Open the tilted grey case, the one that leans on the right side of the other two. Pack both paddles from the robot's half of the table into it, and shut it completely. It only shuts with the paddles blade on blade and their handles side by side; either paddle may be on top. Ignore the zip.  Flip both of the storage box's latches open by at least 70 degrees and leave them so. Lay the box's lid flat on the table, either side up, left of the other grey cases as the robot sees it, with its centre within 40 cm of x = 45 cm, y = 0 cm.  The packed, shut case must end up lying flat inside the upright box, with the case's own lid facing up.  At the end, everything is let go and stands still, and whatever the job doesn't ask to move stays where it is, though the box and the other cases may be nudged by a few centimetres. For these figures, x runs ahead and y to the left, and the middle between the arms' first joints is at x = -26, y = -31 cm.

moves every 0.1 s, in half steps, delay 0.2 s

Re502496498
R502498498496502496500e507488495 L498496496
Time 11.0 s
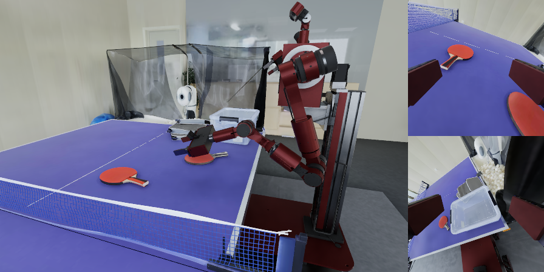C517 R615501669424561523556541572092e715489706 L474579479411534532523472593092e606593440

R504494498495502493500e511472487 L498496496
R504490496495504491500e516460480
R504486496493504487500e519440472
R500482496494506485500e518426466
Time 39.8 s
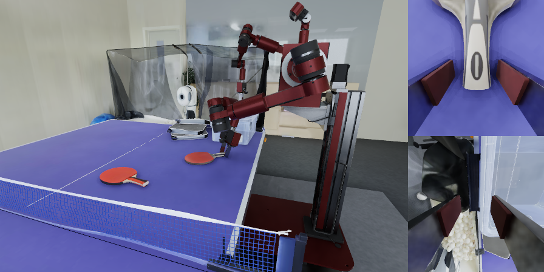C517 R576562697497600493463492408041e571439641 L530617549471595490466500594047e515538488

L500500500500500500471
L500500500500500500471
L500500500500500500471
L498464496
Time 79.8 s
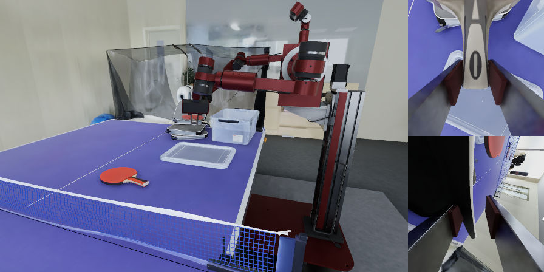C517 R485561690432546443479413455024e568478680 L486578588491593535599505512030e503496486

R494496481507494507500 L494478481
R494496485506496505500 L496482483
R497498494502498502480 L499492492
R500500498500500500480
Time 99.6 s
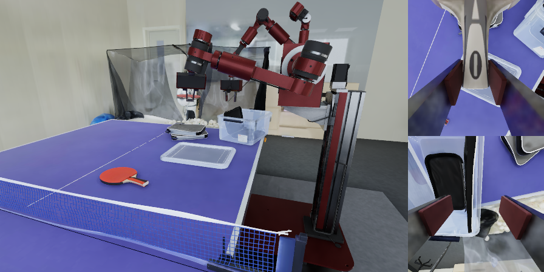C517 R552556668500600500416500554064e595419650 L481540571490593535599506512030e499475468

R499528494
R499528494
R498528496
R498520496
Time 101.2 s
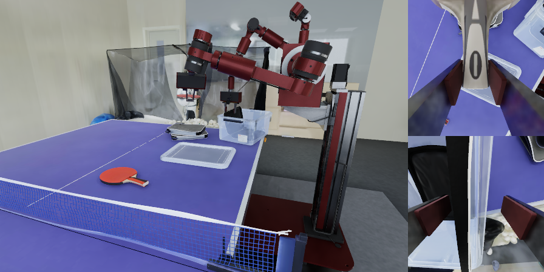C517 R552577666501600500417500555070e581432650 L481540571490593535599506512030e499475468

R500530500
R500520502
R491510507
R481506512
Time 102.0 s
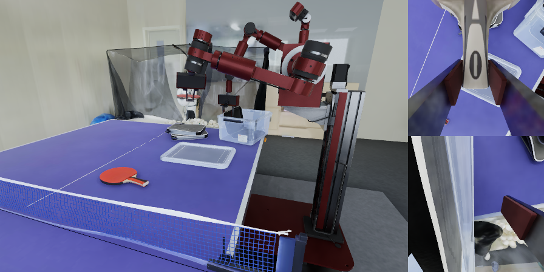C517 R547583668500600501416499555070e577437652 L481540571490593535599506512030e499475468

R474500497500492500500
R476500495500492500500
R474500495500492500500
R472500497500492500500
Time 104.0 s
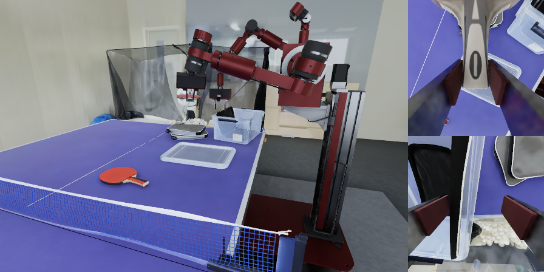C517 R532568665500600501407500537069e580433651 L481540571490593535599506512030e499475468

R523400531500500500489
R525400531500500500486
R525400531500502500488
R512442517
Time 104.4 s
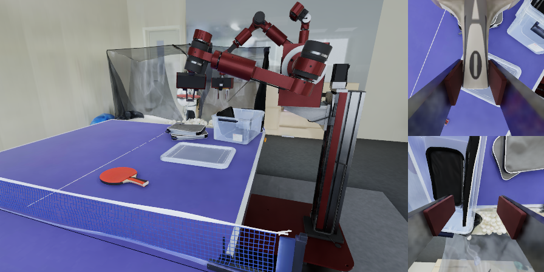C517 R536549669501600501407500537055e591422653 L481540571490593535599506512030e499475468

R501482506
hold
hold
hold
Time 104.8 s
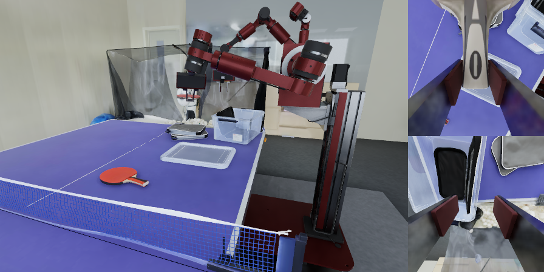C517 R539538673501600501407500538048e599417654 L481540571490593535599506512030e499475469

L507504513500504500490e503506512
L525510547500516504490e507520545
L554522590499530508490e519538585
L591534627499540510490e535554619
L623542646499548510490e553568639
L654548654501552510490e575578645
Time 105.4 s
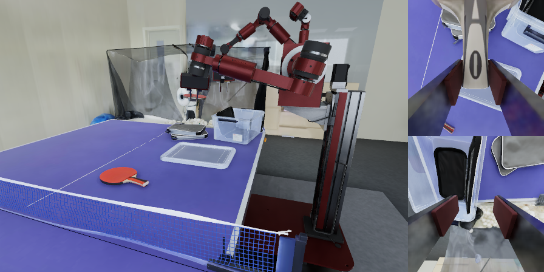C517 R539538673501600501407500538048e599417654 L489542584492593536599510497030e503480480

L677550648501552506490e593582641
L691548632502552504490e606578630
L690544605502546500490e611568609
L672536579502540498490e603556586
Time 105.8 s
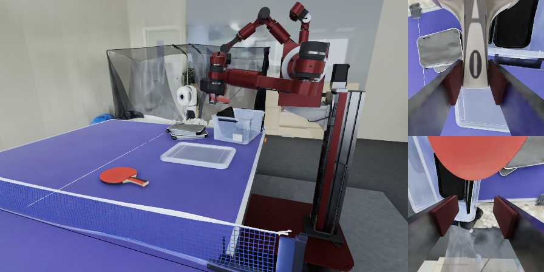C517 R539538673501600501407500538048e599417654 L520552615500592539590517460030e519495509

L635526553500528498490e586540560
L585516529500516498490e554522536
L533506512500506500490e521508512
L506500503
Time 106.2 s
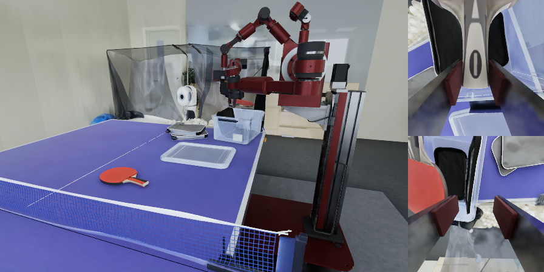C517 R539538673501600501407500538048e599417654 L552558630510592538577517438030e537505525

L500500500
hold
hold
L498526504e502516498
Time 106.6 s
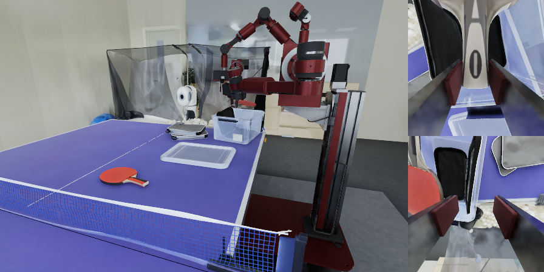C517 R539538673501600501407500538048e599417654 L554559631511592538576517437030e540507526

L491590511502498500490e512552499
L490660515e526590497
L499694508502500502490e541606494
L514680498502502504490e543598493
L519622494e535564494
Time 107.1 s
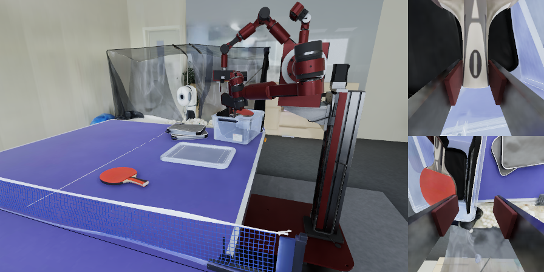C517 R539538673501600501407500538048e599417654 L552581633509591540576519438030e543518526

L511550495e516524498
L502510498
hold
hold
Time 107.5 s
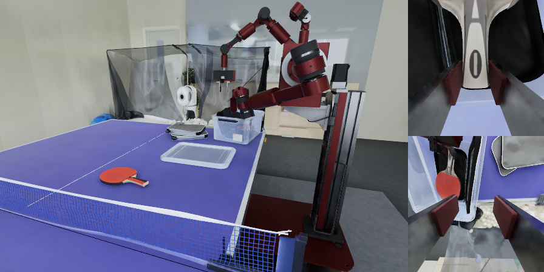C517 R539538673501600501407500538048e599417654 L555603633509591540576519438030e549530525

hold
L496512498498500504490
L494522495495500506490
L493526493493500505490
L496518496
L498518498498500502490
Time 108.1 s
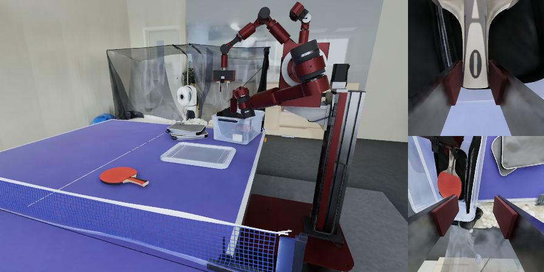C517 R539538673501600501407500538048e599417654 L553605632506592538575521438030e551530526

L498524498
L500520498
L500520500
L500524500
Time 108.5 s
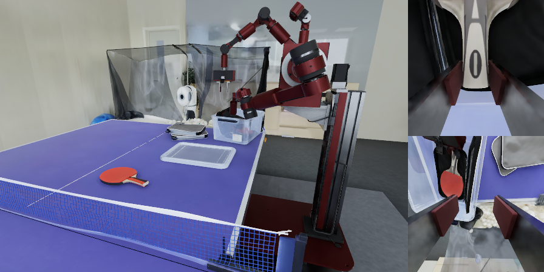C517 R539538673501600501407500538048e599417654 L552609631505593536575521437030e554531527

L502516500500500502514
L502504500498500502512
L502500500500500500506
hold
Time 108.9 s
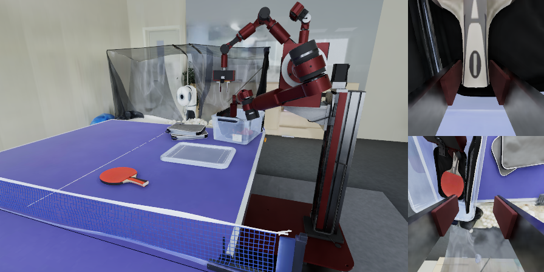C517 R539538673501600501407500538048e599417654 L552612632504593536575521437040e556533527

hold
hold
hold
L498464498
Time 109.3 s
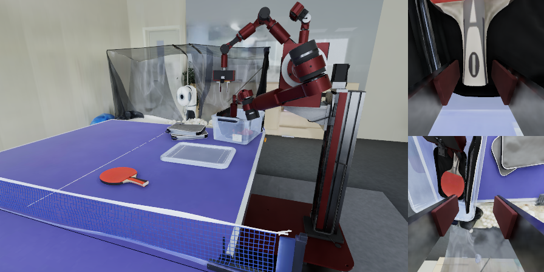C517 R539538673501600501407500538047e599417654 L553612632504593536575521437043e555532527

L497428494
L491410493
L491406493
L491402491
L491400491
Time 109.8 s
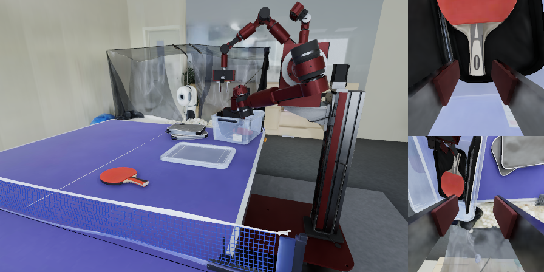C517 R539538673501600501407500538047e599417654 L553596630505593536575521437043e547526525

L491398491
L491398491
L489396489
L487396487
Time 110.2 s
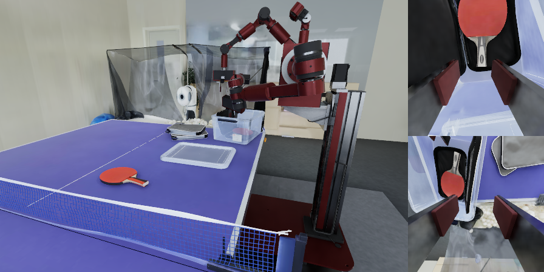C517 R539538673501600501407500538047e599417654 L551578628504593536575521437043e540517524

L474404477
L465412470
L476450481
L492486495
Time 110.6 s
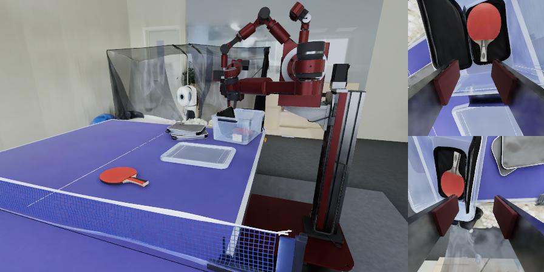C517 R539538673501600501407500538047e599417654 L547555624504593536575521437043e534506523

hold
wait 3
L488502497500498498500e496502498
L461504488501490494500e482512484
L421510471503476490500e460526463
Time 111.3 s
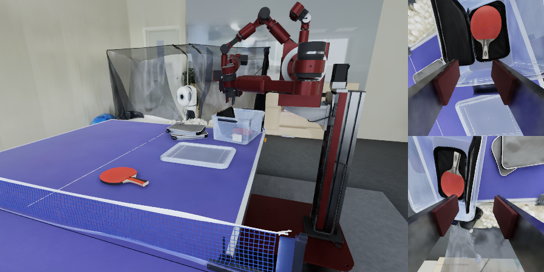C517 R539538673501600501407500538047e599417654 L545552623504593537575522437043e531504520

L380520453504466484500e440542439
L347534429504456480500e429558416
L324548402504446478500e425572393
L307566370504440478500e428584371
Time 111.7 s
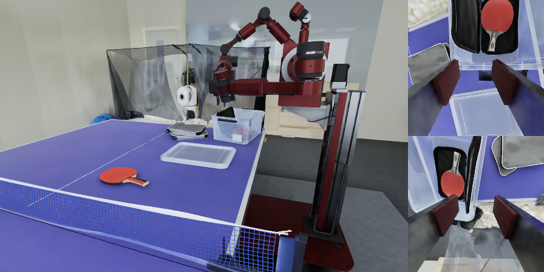C517 R539538673501600501407500538047e599417654 L526556615505592539587515454043e522510510

L297582335502434478500e438592350
L298594301500428480500e454594336
L312604270498426482500e473592322
L331608242496426485500e492586316
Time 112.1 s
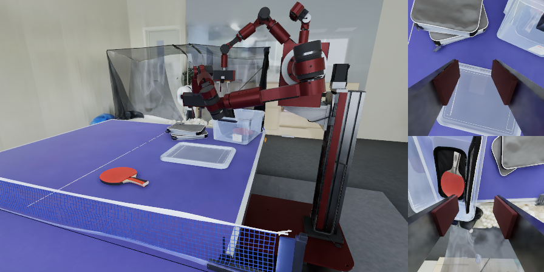C517 R539538673501600501407500538047e599417654 L486570586500590543600500499043e508527483

L355602221491426489500e510574314
L383592212489430491500e528560318
L412578215489434495500e541546329
L439560232488440499500e549532344
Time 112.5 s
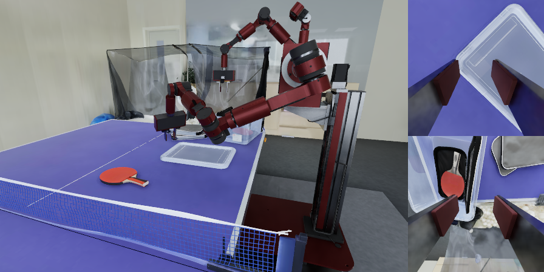C517 R539538673501600501407500538047e599417654 L452591531487592536586492551043e507544445

L460542260488450501500e549518367
L476526300490460503500e544508392
L488514352492470503500e537502424
L495506413494482501500e521500456
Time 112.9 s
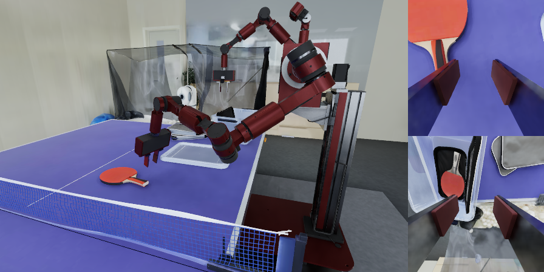C517 R539538673501600501407500538047e599417654 L439602473475595519555498584043e516550415

L498502468498494500500e508498485
L499500494
hold
hold
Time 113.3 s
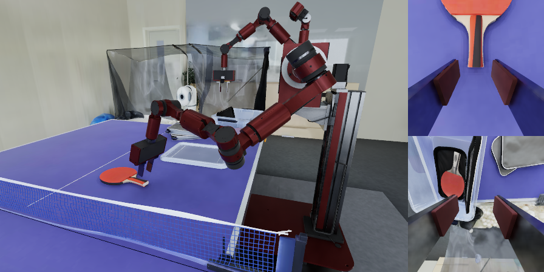C517 R539538673501600501407500538047e599417654 L439603463473595515548500588043e520550407

hold
L489528507e499508512
L474580517e499520532
L474590519500502500500e500524536
L491548509e502512520
L500510504
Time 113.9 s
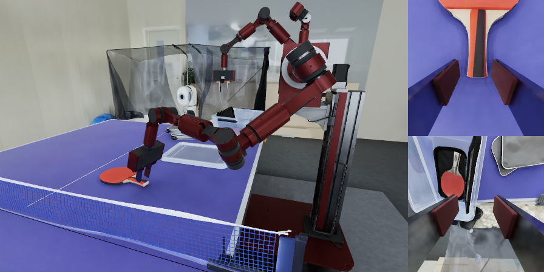C517 R539538673501600501407500538047e599417654 L435613464473595515548500588043e520552410

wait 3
L500502502
L500506500
L500504500500500500460
L500502500500500500460
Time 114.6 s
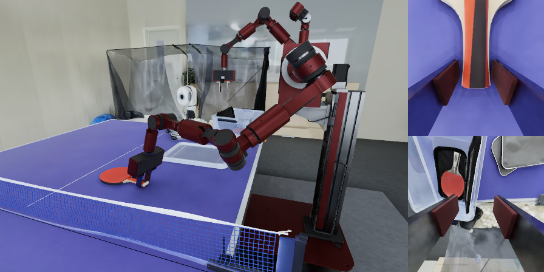C517 R539538673501600501407500538047e599417654 L435617465474595515548500587043e520554412

L500500500500502500471
L500500500500500500471
L500500500500500500471
L502464502
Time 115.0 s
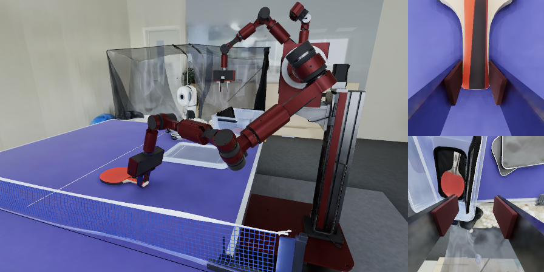C517 R539538673501600501407500538047e599417654 L435617465473595515549500587030e520553412

L504426504
L516412520500510500490
L529412531500518502490
L540414541500522502490
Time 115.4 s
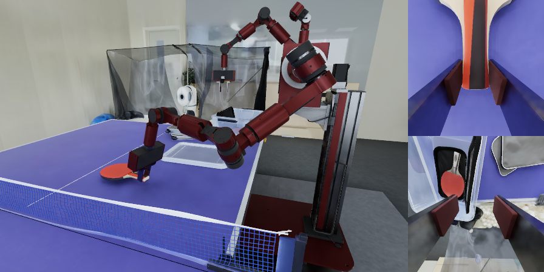C517 R539538673501600501407500538047e599417654 L437607467475596515551500586030e518551411

L544416543500524500490
L543416547500524500490
L543414545500522500490
L543414545502524500490
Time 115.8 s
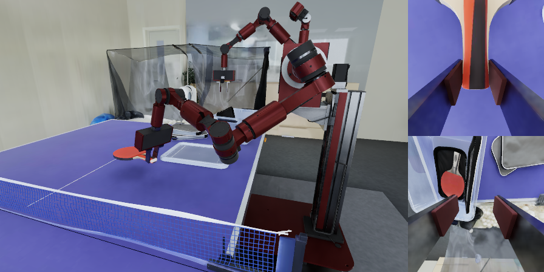C517 R539538673501600501407500538047e599417654 L445591474477596518564500577030e515546410

L543414547502524500490
L543414547500524500490
L543414547500524502490
L523452525500512502490
